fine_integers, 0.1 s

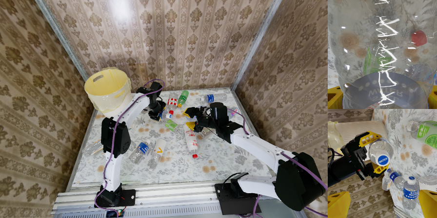R 327 -86 215, 50 77 -40, -29 -29 -91, 72. L 418 53 145, 16 -29 -95, 85 -44 27, 60. Camera -78 39 823, 62 -1 -78, -5 -100 -3
32737,-8625,21524,-18857,6526,-3190,7249,41828,5257,14549,24202,14275,-166,5964

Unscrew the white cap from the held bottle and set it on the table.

33801,-7824,23008,-18340,6657,-3349,7232,41209,3414,17802,23282,13855,25,1844
